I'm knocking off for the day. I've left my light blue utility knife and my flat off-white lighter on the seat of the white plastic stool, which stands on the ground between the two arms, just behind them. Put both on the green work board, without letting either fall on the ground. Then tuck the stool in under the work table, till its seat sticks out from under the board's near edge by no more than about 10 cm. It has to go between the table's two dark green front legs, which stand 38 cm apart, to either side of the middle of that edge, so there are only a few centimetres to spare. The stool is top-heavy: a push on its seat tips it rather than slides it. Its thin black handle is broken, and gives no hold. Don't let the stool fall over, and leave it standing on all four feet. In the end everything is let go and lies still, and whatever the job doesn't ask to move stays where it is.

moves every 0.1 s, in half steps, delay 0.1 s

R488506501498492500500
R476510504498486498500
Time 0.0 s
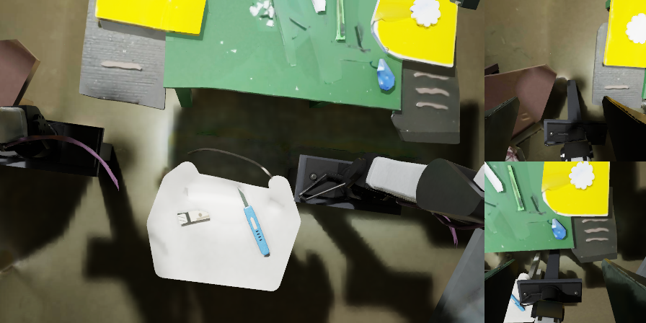C584 R598638306507589546599500486087 L419636328503587550600501492087

R448526504494468496500
R422538504494452494500
R400544497493436490500
R387544490493428488500
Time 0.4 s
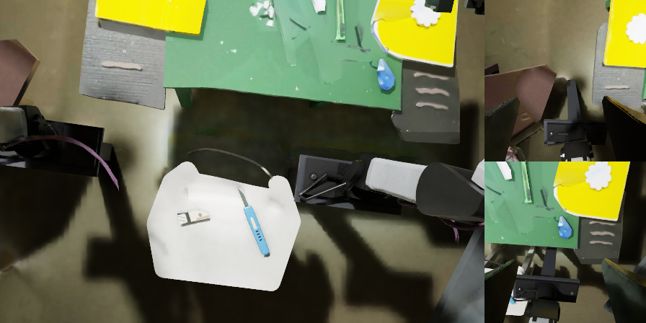C584 R586645308498592540600498509087 L419636328503587550600501492087

R384544480495424488495
R388546474495422488495
R393548464497422488495
R395546460499422486500
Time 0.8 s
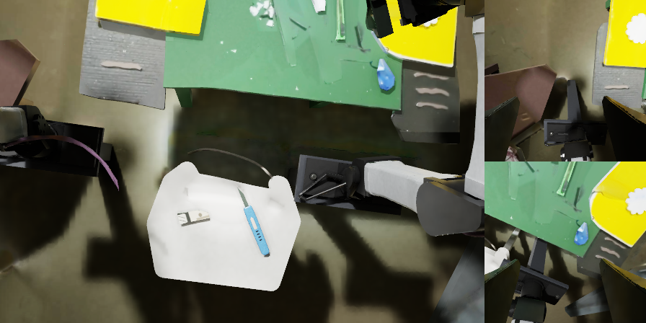C584 R566655304487594531586495551082 L419636328503587550600501492087

R400546449499422486500
R406546445499422486500
R413548438501422486500
R417548436503422486500
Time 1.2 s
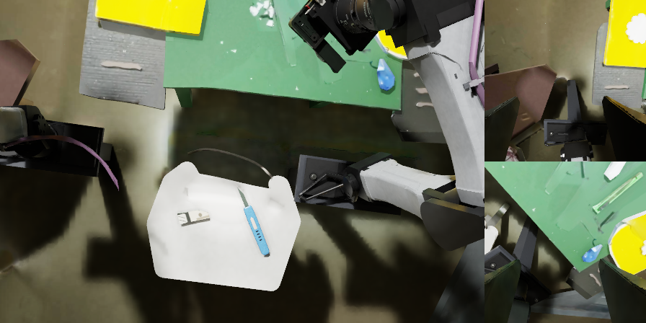C584 R549663297482596521559494581081 L419636328503587550600501492087

R425548429503422486495
R430548425503422486495
R438548420505422486500
R442548418507422487500
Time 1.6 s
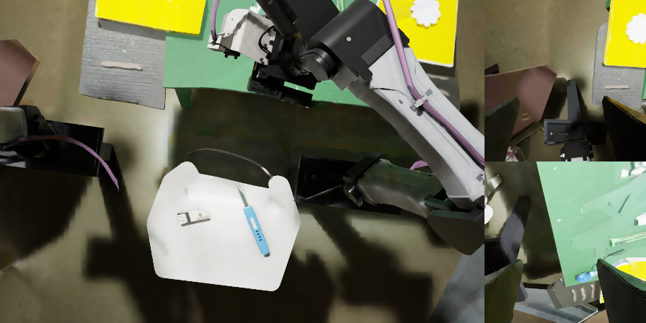C584 R533674282483598510511492599076 L419636328503587550600501492087

R452550413507422487500
R457550411507422487500
R465548408507422487495
R469550408509422487495
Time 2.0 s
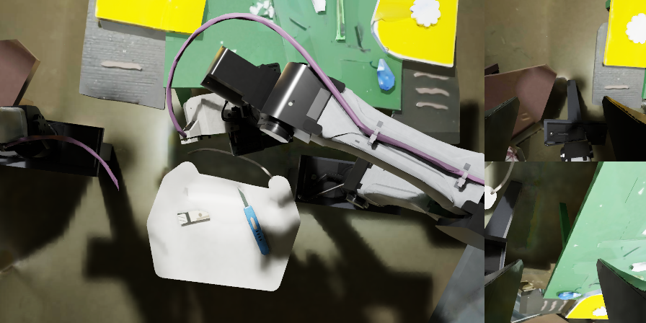C584 R524683266487599504466492594074 L419636328503587550600501492087

R479552407509422487495
R485556407511424485500
R495560408511424485500
R501562408511424485500
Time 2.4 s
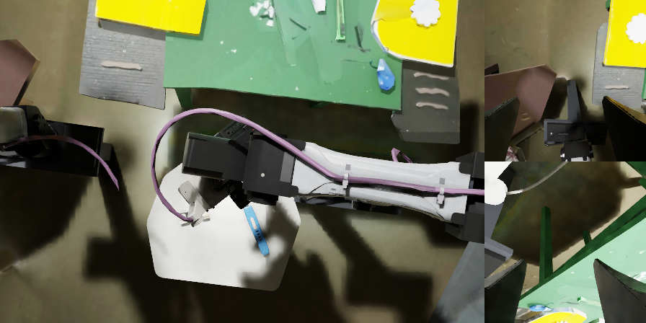C584 R520692249491600503429491569070 L419636328503587550600501492087

R512560411513422485500
R514558413515422487500
R522560414515422489495
R528560416515424489495
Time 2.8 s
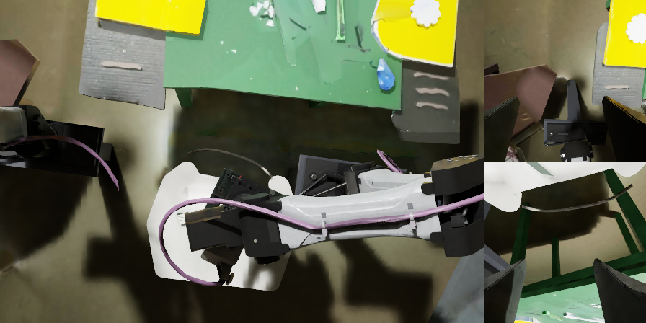C584 R521701234495600505407494536069 L419636328503587550600501492087

R536558421517424491495
R541558425517422491500
R543558435518428493500
R542560441518432495500
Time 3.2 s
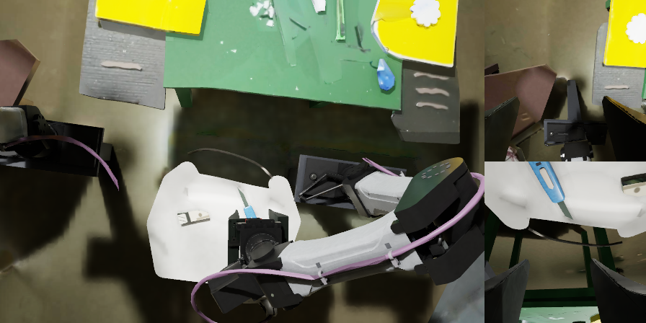C584 R528712217496599511401498487063 L419636328503587550600501492087

R535556459516448497500
R528552476512460497500
R516538495510478499500
R508526503508488499500
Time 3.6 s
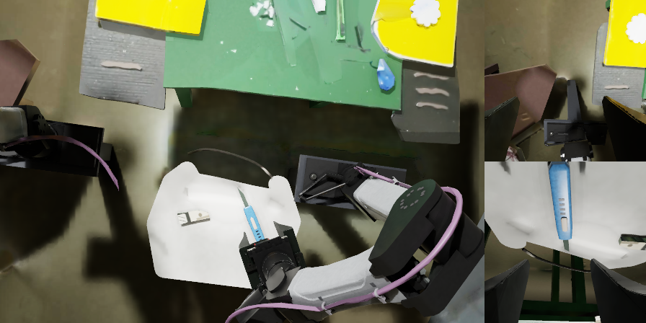C584 R532721210494599515407500464063 L419636328503587550600501492087

R504514506506494500500
R502508506
R504504506
R504504506
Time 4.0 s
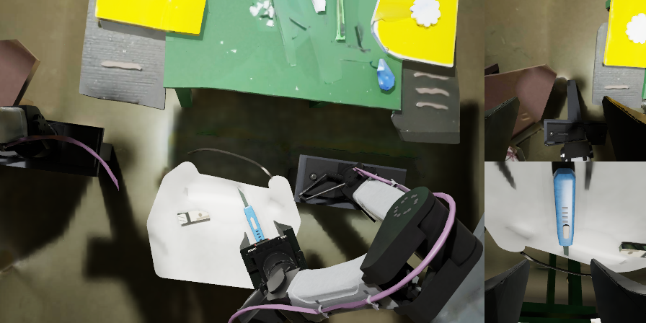C584 R532722210494599516407501462063 L419636328503587550600501492087

R504504506
R504504506
R502504504
hold
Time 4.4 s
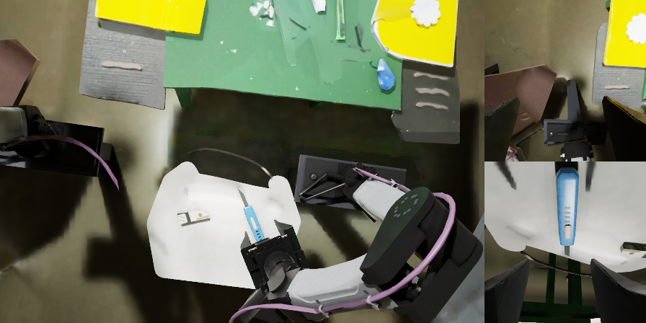C584 R533722211494598517408501461063 L419636328503587550600501492087

hold
hold
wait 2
R500506496
R500512494
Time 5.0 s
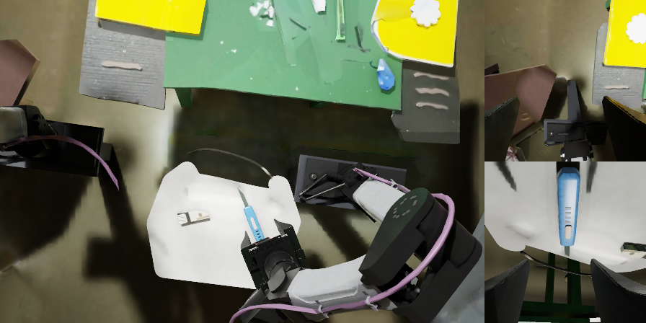C584 R532723211494598517408501461063 L419636328503587550600501492087

R499526488
R499536484
R499542486
R499542488
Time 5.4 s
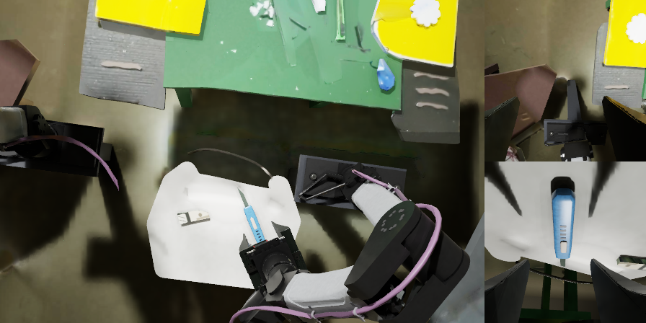C584 R532728209494598517409501459063 L419636328503587550600501492087

R499534492
R502528498498506500500
R502518500498506500500
R504512502500506500500
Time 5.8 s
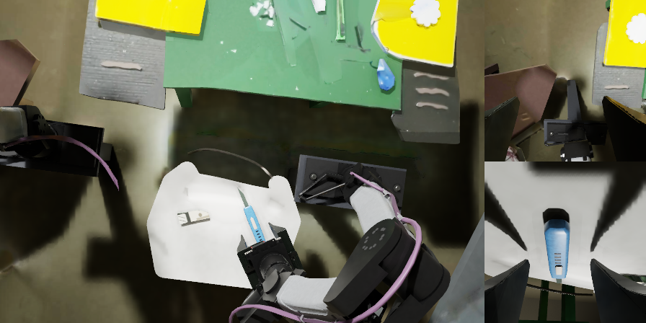C584 R531734207493598517409501459063 L419636328503587550600501492087

R504506502500506500500
R502504500500506500500
hold
hold
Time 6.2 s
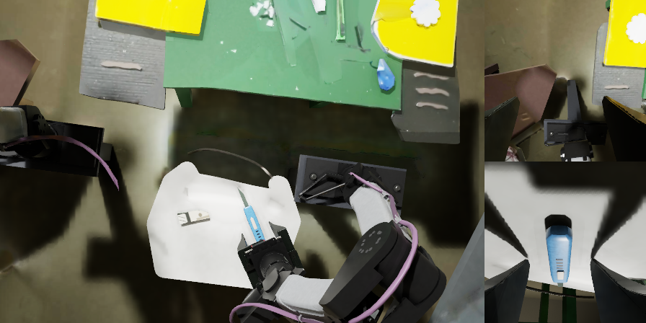C584 R532735208494598518409502459063 L419636328503587550600501492087

hold
hold
R500500498498504500460
R500500498498502500460
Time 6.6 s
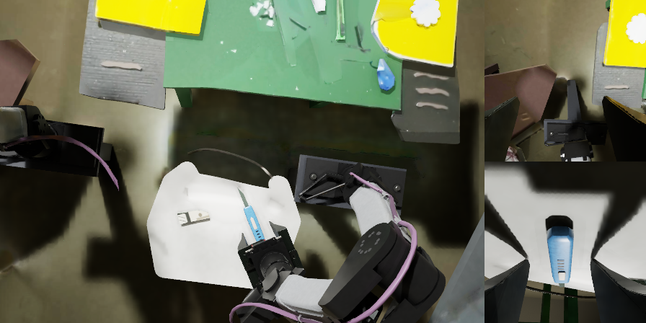C584 R532735208494598518408502460054 L419636328503587550600501492087

R500500498498502500460
R500498498498502500476
R500498498500500500480
R500498498500500500480
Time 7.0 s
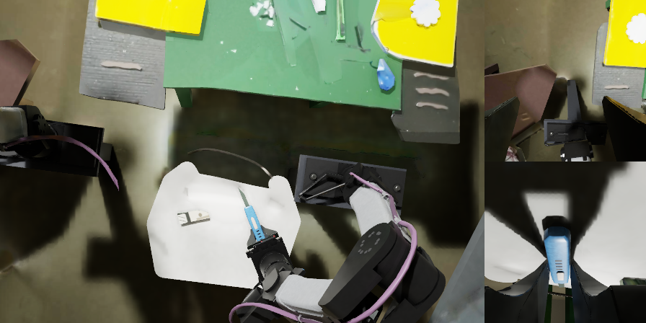C584 R532735208494598517408501461021 L419636328503587550600501492087

R498500498498500500480
R498496496
R500490498
R498474498
R496456496
R491440491
R485430483492500507490
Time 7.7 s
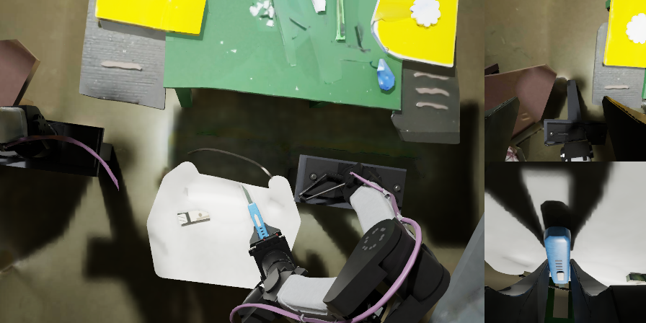C584 R534732210496598520408505461021 L419636328503587550600501492087

R480440479492500507490
R480452477490500507490
R483470481492500507490
R485478485492500505490
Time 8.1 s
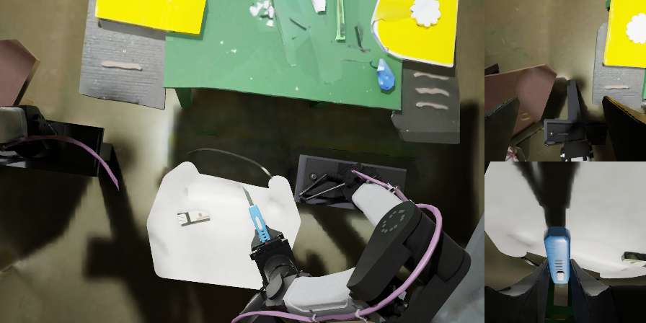C584 R533725209496598520408504461021 L419636328503587550600501492087

R485484485494500504490
R487484485494500504490
R485484485494500504490
R487484487494500504490
R489486487494500504490
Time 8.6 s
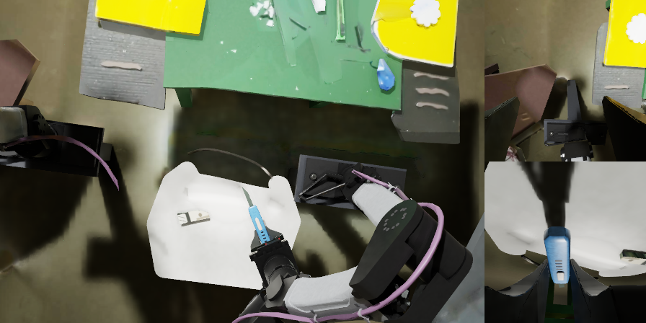C584 R533724209495598519408503461021 L419636328503587550600501492087

R493492490
R496496496
hold
hold
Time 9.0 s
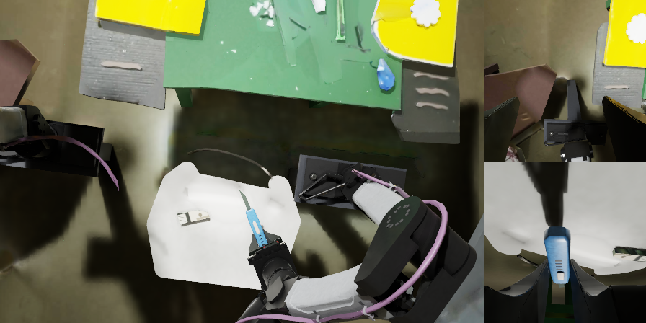C584 R532723207494598517408501461021 L419636328503587550600501492087

R493492509500506500490
R487486517500512500490
R469466540498530502490
R456452559498544502490
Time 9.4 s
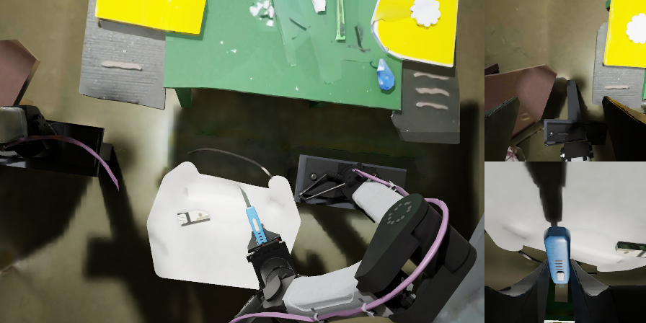C584 R530720211496598519406502467021 L419636328503587550600501492087

R448436582498560504490
R445428592498568504490
R451424604498574504490
R458426609498574504490
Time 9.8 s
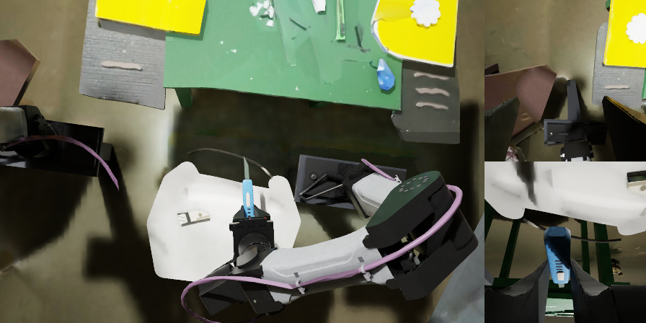C584 R523709225502598520400503499021 L419636328503587550600501492087

R472434614498574504490
R482444618498574504490
R499464618498574504490
R509480620498576504490
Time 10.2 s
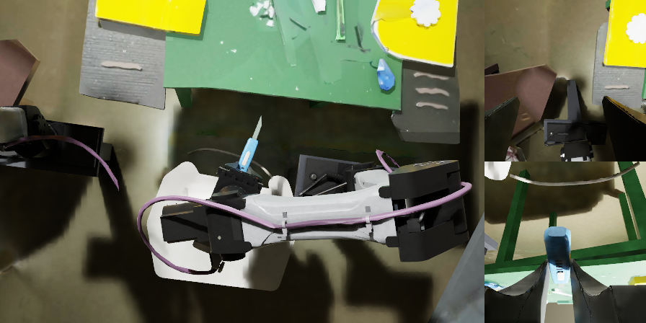C584 R518697249509598517411501546021 L419636328503587550600501492087

R529494618498576502490
R539504618498576500490
R552512613498576498490
R560518608498576496490
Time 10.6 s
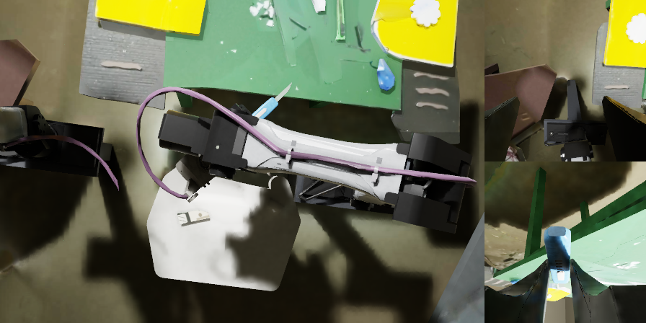C584 R523695268512598513435498576021 L419636328503587550600501492087

R574522601496576496490
R583522596496576496490
R586522586496572498490
R586526578496568498490
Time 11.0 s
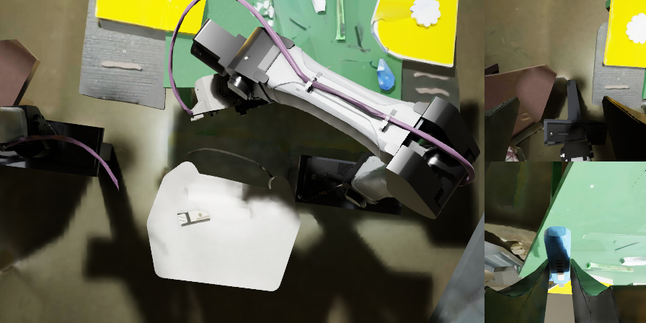C584 R539696288517598505479499598021 L419636328503587550600501492087

R568540555496554498490
R553552540496542498490
R529562518494524498490
R518570499492514497490
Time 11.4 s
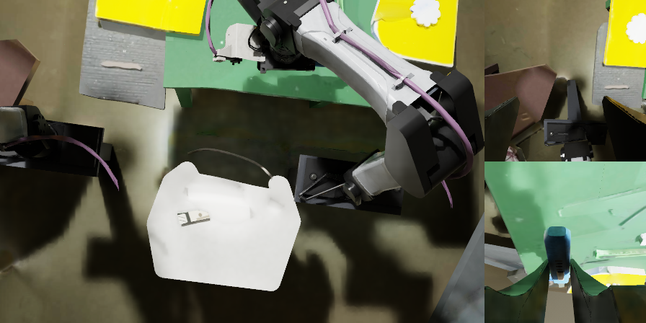C584 R549700298516599503505496600021 L419636328503587550600501492087

R515568483490506495490
R514562477487504493490
R515548479489504493490
R515540481490504495490
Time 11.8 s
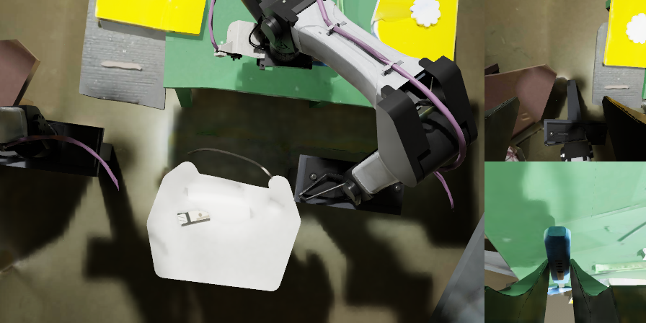C584 R549706299516599503506497600021 L419636328503587550600501492087

R515532479490504495490
R515530479490504495490
R513530481490504495490
R513530481490504495490
R513528481490504495490
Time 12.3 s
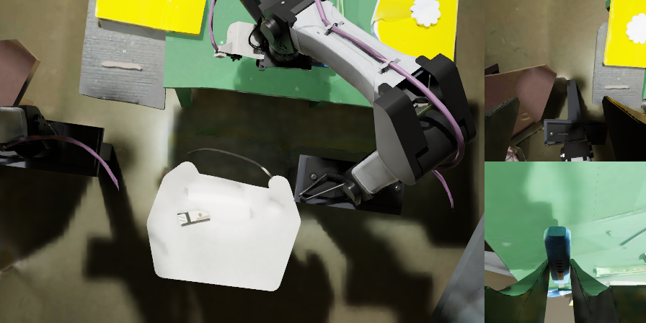C584 R549707298516599502506497600021 L419636328503587550600501492087

R513522483492504495490
R507512491496502498540
R502506498500502500540
R500502498500500500531
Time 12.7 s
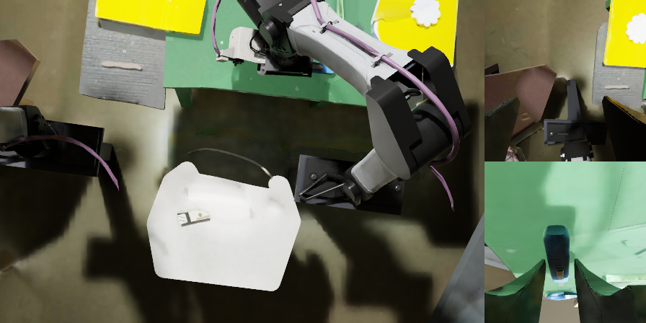C584 R550710296518598498508500600058 L419636328503587550600501492087

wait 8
R500496500
R500492500
R498480502
R498468504
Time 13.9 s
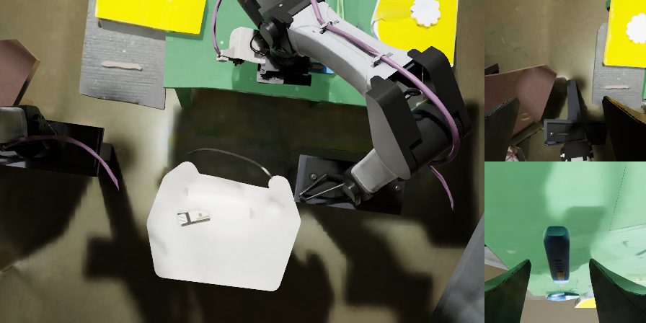C584 R551710296519598498508501600060 L419636328503587550600501492087

R488450505
R473434512506498506500
R440432506513496511500
R411438492515492515500
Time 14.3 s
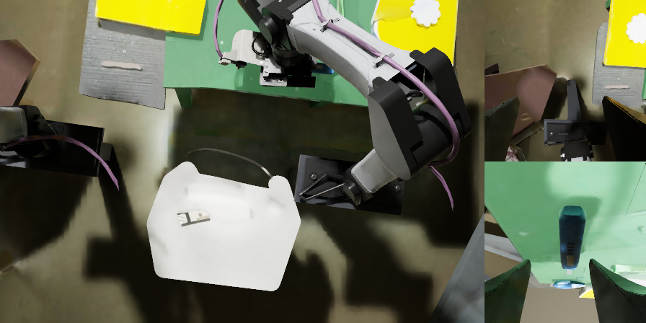C584 R550705294522597494507505600060 L419636328503587550600501492087

R383456464513490517500
R368470445509490517500
R364480424507492518500
R369486409503494516500
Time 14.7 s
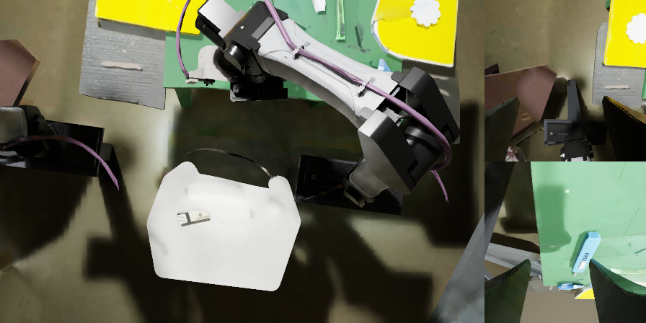C584 R534701286517599499497501600060 L419636328503587550600501492087

R382496394501496514500
R389500386499498512500
R397504379499498514500
R401510377499498514500
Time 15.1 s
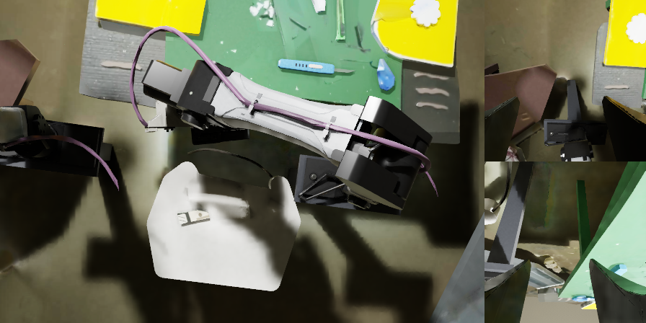C584 R514703265513599501487501599060 L419636328503587550600501492087

R409520372501498514500
R412528370501498514500
R424532365499500512500
R432532361499500512500
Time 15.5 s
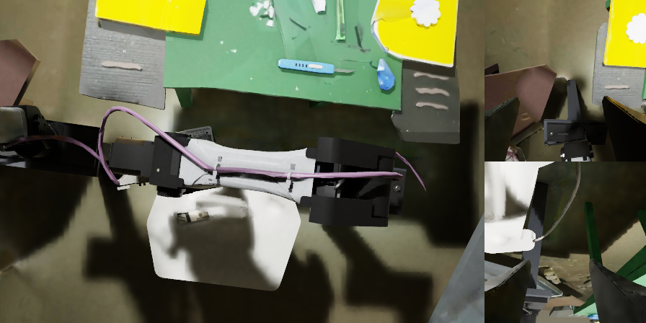C584 R503708246508600502481500598060 L419636328503587550600501492087

R444534366499500512500
R454534369499500512500
R467532400499502508500
R471532426499504508500
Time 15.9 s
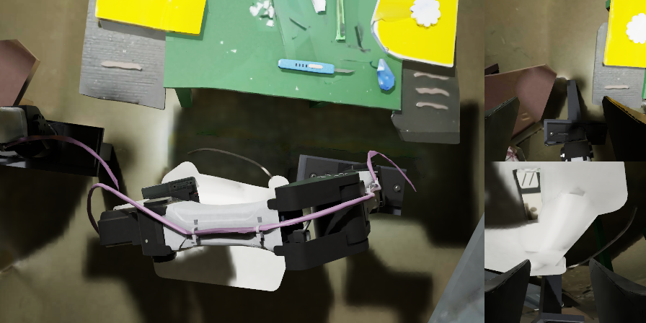C584 R497716224505600502476499597060 L419636328503587550600501492087

R473522460499506508500
R477514482498506506500
R479502489498502506500
R481498491
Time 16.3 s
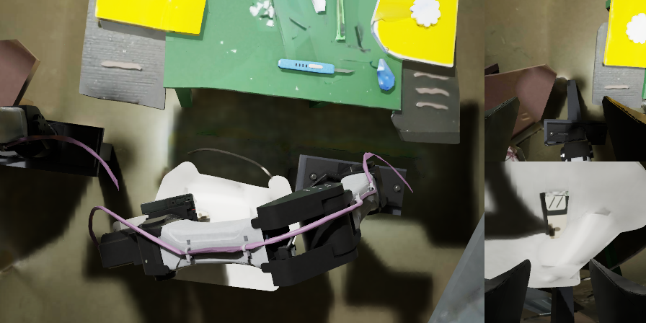C584 R496721218504600501477499597060 L419636328503587550600501492087

R483496493
R483496493
R485496493
R485496493
R485496493
